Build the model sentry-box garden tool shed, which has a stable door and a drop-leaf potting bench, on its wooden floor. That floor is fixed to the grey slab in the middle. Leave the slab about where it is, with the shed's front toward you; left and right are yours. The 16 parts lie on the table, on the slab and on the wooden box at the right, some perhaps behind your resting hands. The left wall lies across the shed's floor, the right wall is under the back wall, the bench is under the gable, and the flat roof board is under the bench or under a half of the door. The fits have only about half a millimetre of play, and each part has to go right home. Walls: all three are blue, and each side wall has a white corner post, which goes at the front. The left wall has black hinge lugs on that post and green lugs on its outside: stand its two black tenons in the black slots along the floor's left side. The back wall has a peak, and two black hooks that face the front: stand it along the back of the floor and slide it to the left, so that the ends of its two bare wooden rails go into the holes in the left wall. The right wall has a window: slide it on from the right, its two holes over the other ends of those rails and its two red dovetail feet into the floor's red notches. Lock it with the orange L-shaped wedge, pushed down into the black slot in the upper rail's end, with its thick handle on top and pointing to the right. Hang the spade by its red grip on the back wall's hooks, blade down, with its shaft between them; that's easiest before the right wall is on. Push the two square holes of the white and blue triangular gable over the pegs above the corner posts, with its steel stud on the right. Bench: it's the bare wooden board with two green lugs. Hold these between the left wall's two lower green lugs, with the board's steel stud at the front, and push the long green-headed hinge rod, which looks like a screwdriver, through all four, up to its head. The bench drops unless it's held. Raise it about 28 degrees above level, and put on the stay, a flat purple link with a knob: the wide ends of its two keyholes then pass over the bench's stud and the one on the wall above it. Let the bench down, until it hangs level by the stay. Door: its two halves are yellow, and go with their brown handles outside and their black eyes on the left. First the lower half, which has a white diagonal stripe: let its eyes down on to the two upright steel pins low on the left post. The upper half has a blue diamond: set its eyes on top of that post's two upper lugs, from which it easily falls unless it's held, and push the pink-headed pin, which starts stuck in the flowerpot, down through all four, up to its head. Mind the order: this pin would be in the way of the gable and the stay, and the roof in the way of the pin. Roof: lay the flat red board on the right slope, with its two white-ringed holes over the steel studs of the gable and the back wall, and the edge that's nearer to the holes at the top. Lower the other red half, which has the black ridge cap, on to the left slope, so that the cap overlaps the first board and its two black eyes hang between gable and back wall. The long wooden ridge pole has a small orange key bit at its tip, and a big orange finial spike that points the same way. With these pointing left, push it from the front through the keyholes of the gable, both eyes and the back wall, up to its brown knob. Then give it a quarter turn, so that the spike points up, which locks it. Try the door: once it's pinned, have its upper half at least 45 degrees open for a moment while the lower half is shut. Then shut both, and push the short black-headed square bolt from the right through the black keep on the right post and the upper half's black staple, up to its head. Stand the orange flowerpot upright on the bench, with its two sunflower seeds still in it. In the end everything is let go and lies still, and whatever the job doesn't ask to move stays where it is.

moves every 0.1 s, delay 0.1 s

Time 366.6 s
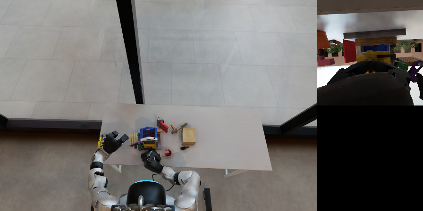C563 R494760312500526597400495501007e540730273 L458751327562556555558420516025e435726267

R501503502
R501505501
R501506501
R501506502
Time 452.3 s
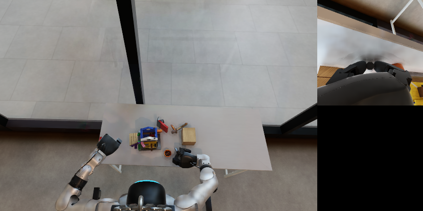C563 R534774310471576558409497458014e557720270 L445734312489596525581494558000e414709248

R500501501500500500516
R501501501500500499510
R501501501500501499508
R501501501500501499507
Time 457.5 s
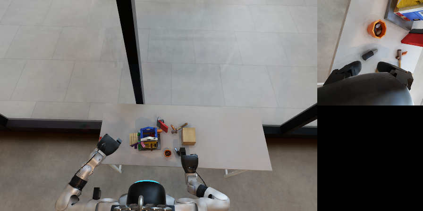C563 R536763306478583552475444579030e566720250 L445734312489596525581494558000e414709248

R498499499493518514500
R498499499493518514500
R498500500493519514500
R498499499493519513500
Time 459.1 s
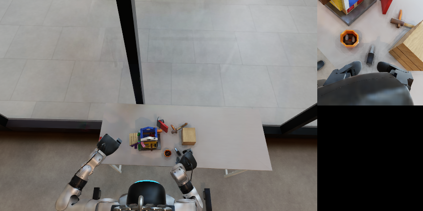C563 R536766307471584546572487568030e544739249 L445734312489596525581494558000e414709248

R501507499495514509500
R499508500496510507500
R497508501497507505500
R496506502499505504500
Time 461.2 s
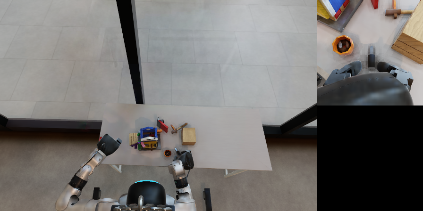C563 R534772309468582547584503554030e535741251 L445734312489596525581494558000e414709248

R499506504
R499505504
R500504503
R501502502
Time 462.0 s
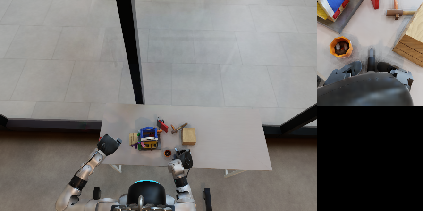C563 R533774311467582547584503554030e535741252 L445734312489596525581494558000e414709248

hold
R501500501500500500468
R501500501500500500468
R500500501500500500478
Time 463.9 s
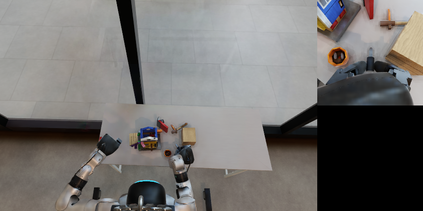C563 R534769315467582547584502554014e535740257 L445734312489596525581494558000e414709248

R498501499
R498501499
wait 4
R508489492504495501490
R517477484507491501490
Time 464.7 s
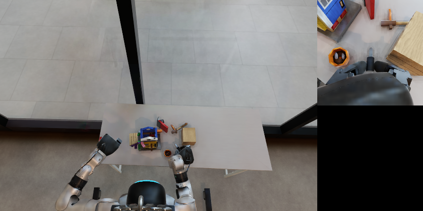C563 R534769315467582547584503555014e536740256 L445734312489596525581494558000e414709248

R518467481511485502490
R512464483513482503490
R508466486512480503490
R504468490512479503490
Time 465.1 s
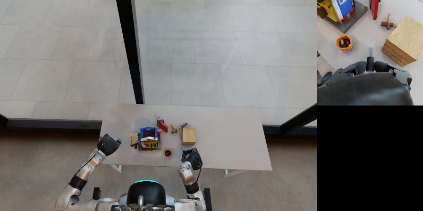C563 R541760307459577549574496567014e549737247 L445734312489596525581494558000e414709248

R501471493510479503490
R499473495509479502490
R496475499508479502490
R495477501507479501490e526465494
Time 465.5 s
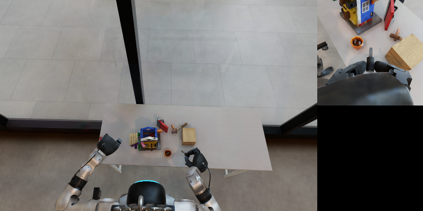C563 R542751303446572544555491583014e562727240 L445734312489596525581494558000e414709248

R492481504505479500490e521468502
R488484506503479499490
R484490509500480498490
R483493512499480496490
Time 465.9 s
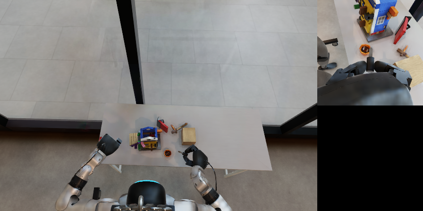C563 R538745304435570531531487594014e569717241 L445734312489596525581494558000e414709248

R478499517497481495490
R474504519494481494490
R474509519493485494490
R480513515492489494490
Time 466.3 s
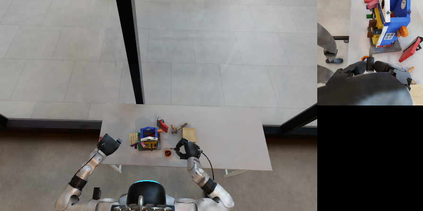C563 R527743310432572512505489599014e569715252 L445734312489596525581494558000e414709248

R485513513493493495490
R490509513496496495490
R493507512497498496490
R497504512499499497490
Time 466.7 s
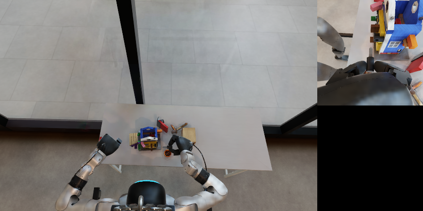C563 R519747314434575498493497600014e565717262 L445734312489596525581494558000e414709248

R499502511499499498490
R500500510
R499498509
R498497509
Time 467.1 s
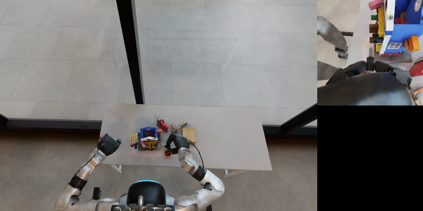C563 R517750315436576493490501600014e563717265 L445734312489596525581494558000e414709248

R497497509502501499490
R497497509502502499490
R501496509503502499490
R504496508503502499490
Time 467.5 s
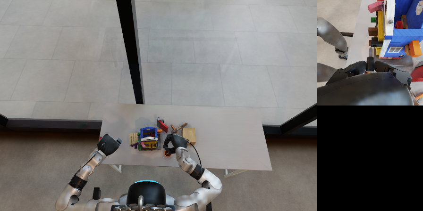C563 R514750316436576491489502599014e561718267 L445734312489596525581494558000e414709248

R506495508503502499490
R505494508503502499490
R505494508503502499490
R505494508503503499490
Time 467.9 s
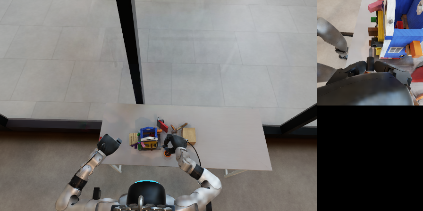C563 R514751316436576492489502599014e561719267 L445734312489596525581494558000e414709248

R505495507503502499490
R503496505
R501497503
R501498501
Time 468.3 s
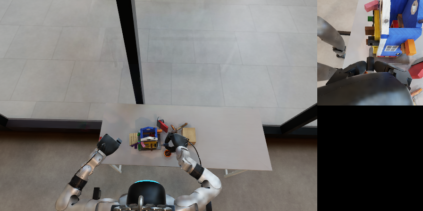C563 R515749317437577494491500600014e561718267 L445734312489596525581494558000e414709248

R500499501
hold
hold
hold
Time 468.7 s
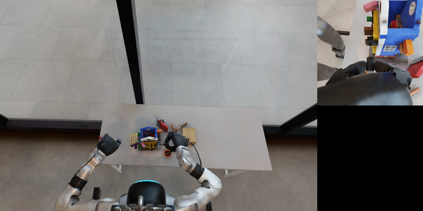C563 R515749318437577495491499600014e561718267 L445734312489596525581494558000e414709248

hold
R498501499498499502490
R497502498496498504490
R497502498496498504490
R498501498497499503490
hold
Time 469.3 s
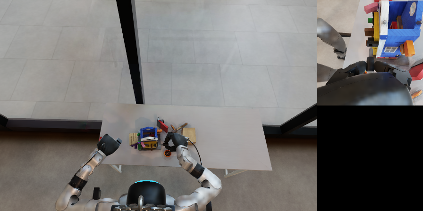C563 R515749318435575492490501599014e561718267 L445734312489596525581494558000e414709248

hold
hold
R500500499
hold
R500500499
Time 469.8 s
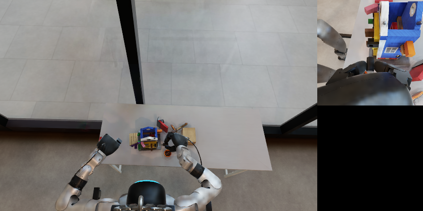C563 R514749318434575492489502599014e561718267 L445734312489596525581494558000e414709248

R499500500
R498500500
R497500499
R496500499
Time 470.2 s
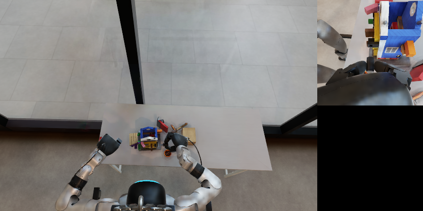C563 R514749317434575491490503599014e561718267 L445734312489596525581494558000e414709248

R495500500
R494499500
R494499500
R495499500
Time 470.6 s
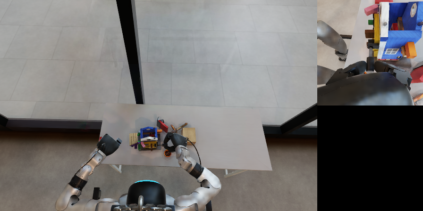C563 R513750317434574491490503599014e560719268 L445734312489596525581494558000e414709248

R494499499
R494499499
R493499499
R493499500
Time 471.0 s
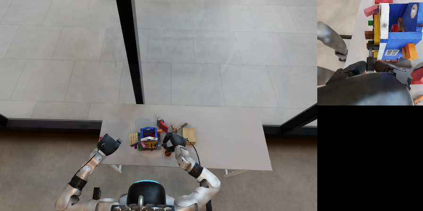C563 R512750317434574491490503599014e559719268 L445734312489596525581494558000e414709248

R493500499
R494500499
R495500499
R495500499
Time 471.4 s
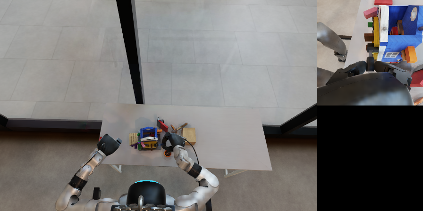C563 R511750317434574492490503599014e558720269 L445734312489596525581494558000e414709248

R495500499
R496500499
R497500499
R497500499
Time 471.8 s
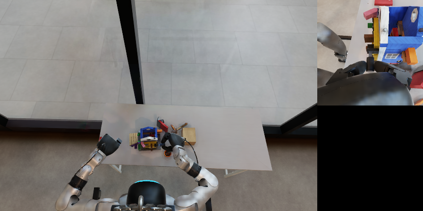C563 R510750317434574491490503599014e558720269 L445734312489596525581494558000e414709248

R498500499
hold
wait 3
R497501500502501503490
R495502499503502507490
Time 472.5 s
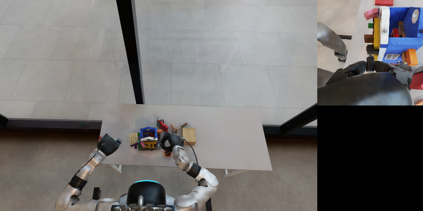C563 R510750317434575492490502599014e558720269 L445734312489596525581494558000e414709248

R496502499502502507490
R498500500501501504490
hold
hold
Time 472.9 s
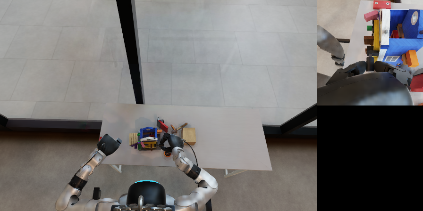C563 R509750317430571495491499600014e558722267 L445734312489596525581494558000e414709248

hold
R499500500
R498500500
R497500500
R496500500
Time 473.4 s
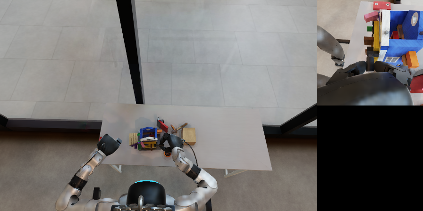C563 R508750317429571495491499600014e557722267 L445734312489596525581494558000e414709248

R496500500
R496500500
R497500500
R498500500
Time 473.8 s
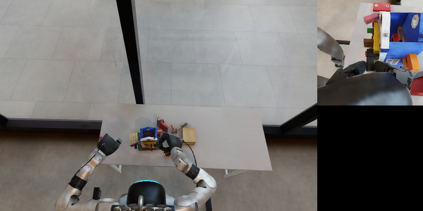C563 R507750317429570495492499600014e557723268 L445734312489596525581494558000e414709248

hold
hold
hold
hold
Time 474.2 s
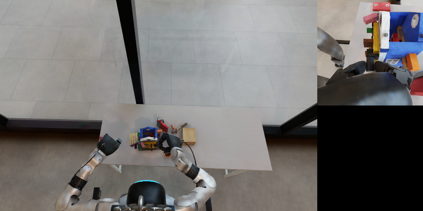C563 R507750317429571495492499600014e556723268 L445734312489596525581494558000e414709248

R500500500
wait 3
R500500500500500500519
R500500500500500500519
R500500500500500500516
R501500500500501499510
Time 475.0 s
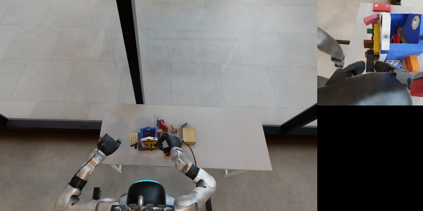C563 R507750317429570495491499600019e556723268 L445734312489596525581494558000e414709248

R501500500500501499508
R501500500500501500506
R500499500500500500505
R500499500500500500505
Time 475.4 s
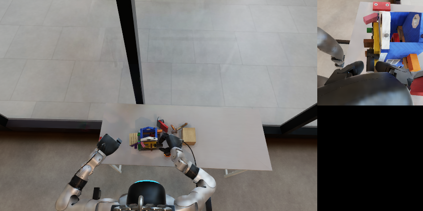C563 R507750317430571495492499600023e557723268 L445734312489596525581494558000e414709248

R500500500500500500505
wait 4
R503498501
R506495501
R510492501
R511490501
R512489501
R513488501
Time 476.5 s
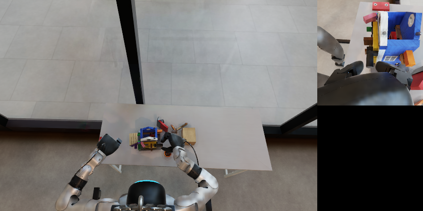C563 R510748317430571495492499600024e559721267 L445734312489596525581494558000e414709248

R509491500
R504495500
hold
hold
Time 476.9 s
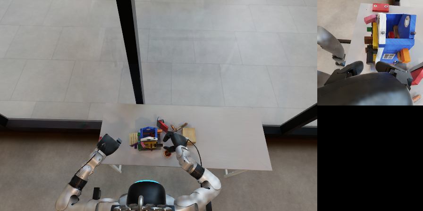C563 R512745317429571495492499600024e561719266 L445734312489596525581494558000e414709248

hold
R505495501502502504500 L487498498504497494540
R509490503505505507500 L475496496508493487540
R514484505508507511500 L468494498512490483540
R515479507510508513500 L472490502515490482540
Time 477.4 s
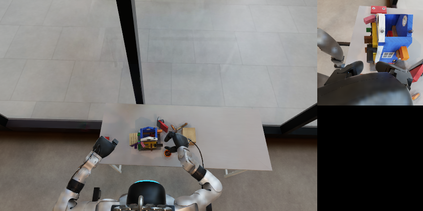C563 R515744317426567499495497600024e562720264 L439735310495596528577486562021e413708243

R517477508511509515500 L474491502515490482540
R517475508512509515500 L475493501514490482540
R518475508512509515500 L476495500514489482532
R518475508512509515500 L476497500513489482523
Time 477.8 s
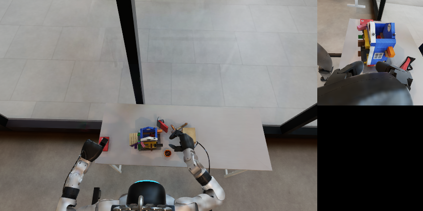C563 R521738319417553514508486599024e564721257 L430734310511589543564460566056e414710236

R512482506509506510500 L477498499512488482515
R507490504505504505500 L478499499512488482511
R502497502 L480500498511487482508
L480501498511487483506
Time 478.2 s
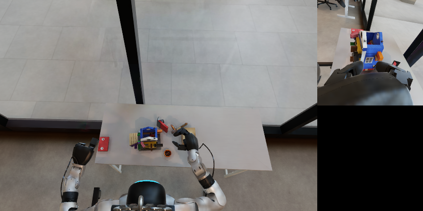C563 R524733321413543524516478596024e565722253 L423733310522578558543439566069e417715232

L481502498510487483506
L481503498510487483505
L482503498510486482505
L483502498510486482505
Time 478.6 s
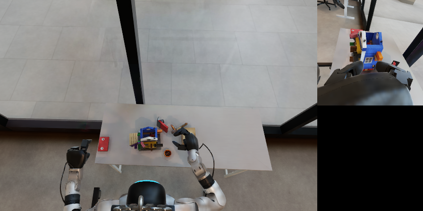C563 R524733321413542525516478596024e565722253 L416735309526566571519425563071e420720231

L484503499509485483505
L485503500508485483500
L487505500508485483500
L488505499507484483500
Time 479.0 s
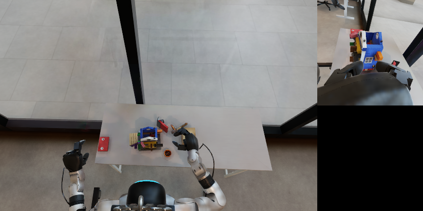C563 R524733321413542525517478596024e565722253 L411736309525552582491417556071e424725231

L489506499506484484500
L490506500505484484500
L492505501505484484500
L493506501504484483500
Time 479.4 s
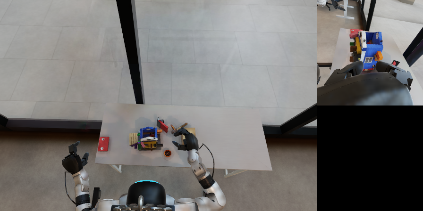C563 R524733321413542525517478596024e565722253 L407739309516542589464418545071e429730232

L495506502503484484500
L497507502502484484500
L499508502500484484500
L500509502499484484500
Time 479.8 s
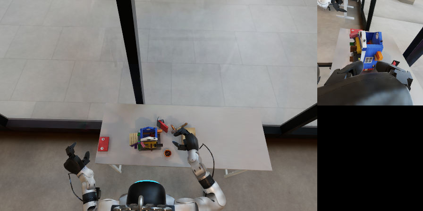C563 R524733321413542525517478596024e565722253 L404742309505537593440427533071e435734234

L501510503497484484500
L503510504497485484500
L505512504495485484500
L506513504494485484500
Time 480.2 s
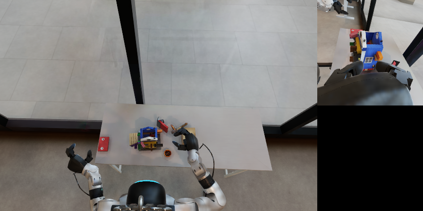C563 R524733321413542525517478596024e565722253 L403745310494540592421442520071e440738239

L508514505491486484500
L510514505490487485500
L513516505488488485500
L514518506488489485500
